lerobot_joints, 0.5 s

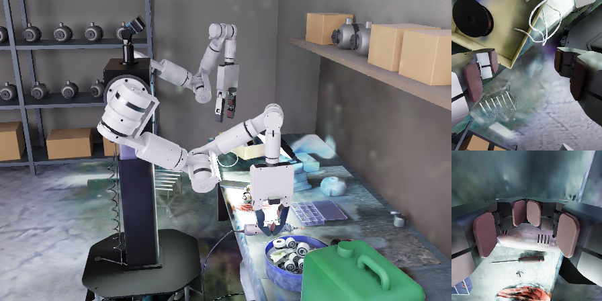R joints 147 -107 -71 -70 150 -121 -107, 507 -371 32, 1 0 -100, -100 -2 -1, 14. L joints -150 -73 113 -105 -69 148 -22, 443 440 259, -8 -2 -100, -65 -76 7, 102. Camera 134 -1829 914, 13 93 -34, 99 -14 0
{"right_j1.pos": 146.9, "right_j2.pos": -106.8, "right_j3.pos": -71.1, "right_j4.pos": -70.3, "right_j5.pos": 150.3, "right_j6.pos": -120.8, "right_j7.pos": -106.6, "right_grip.pos": 14, "left_j1.pos": -149.5, "left_j2.pos": -72.8, "left_j3.pos": 112.8, "left_j4.pos": -105.4, "left_j5.pos": -69.4, "left_j6.pos": 148.1, "left_j7.pos": -22.2, "left_grip.pos": 100}

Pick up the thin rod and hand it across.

{"right_j1.pos": 146.8, "right_j2.pos": -106.7, "right_j3.pos": -70.9, "right_j4.pos": -69.6, "right_j5.pos": 150.4, "right_j6.pos": -120.3, "right_j7.pos": -106.5, "right_grip.pos": 14, "left_j1.pos": -149.5, "left_j2.pos": -72.8, "left_j3.pos": 112.8, "left_j4.pos": -105.4, "left_j5.pos": -69.4, "left_j6.pos": 148.1, "left_j7.pos": -22.2, "left_grip.pos": 100}
